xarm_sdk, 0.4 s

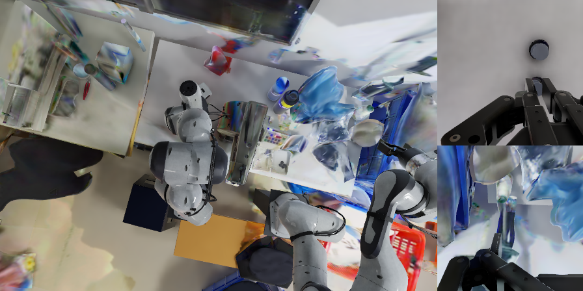R 341 -473 374, 49 0 -87, 0 100 1, 88. L 418 305 -5, 0 0 -100, 0 100 0, 14. Camera 145 144 1326, 8 1 -100, 18 -98 0
right.set_servo_cartesian([341.1, -472.8, 373.8, 179.7, 29.4, 179.8])
right.set_gripper_position(850)
left.set_servo_cartesian([418.5, 305.0, -5.3, -179.8, -0.3, -179.9])
left.set_gripper_position(134)

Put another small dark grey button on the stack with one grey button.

right.set_servo_cartesian([341.3, -473.1, 373.7, 179.7, 29.4, 179.9])
left.set_servo_cartesian([420.3, 304.0, -12.1, -179.9, -0.1, -179.9])
left.set_gripper_position(1)
